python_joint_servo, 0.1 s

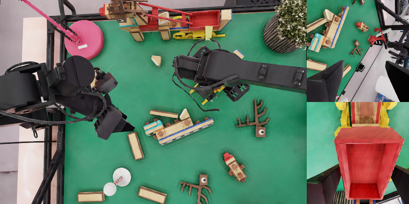R joints -16 117 89 -70 14 -61, 142 -134 75, 19 -19 -96, 70 72 0, 65. L joints 17 74 69 -47 34 -50, -9 121 271, -40 -66 -64, -40 -50 77, 57. Camera 13 -20 822, 5 13 -99, 0 -99 -13
right.servo_j([-0.281, 2.039, 1.552, -1.217, 0.242, -1.058])
right.gripper.move(0.065)
left.servo_j([0.289, 1.289, 1.197, -0.812, 0.599, -0.868])
left.gripper.move(0.057)

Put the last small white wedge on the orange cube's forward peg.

right.servo_j([-0.279, 2.034, 1.555, -1.227, 0.241, -1.055])
right.gripper.move(0.066)
left.servo_j([0.287, 1.295, 1.200, -0.812, 0.589, -0.865])
left.gripper.move(0.058)
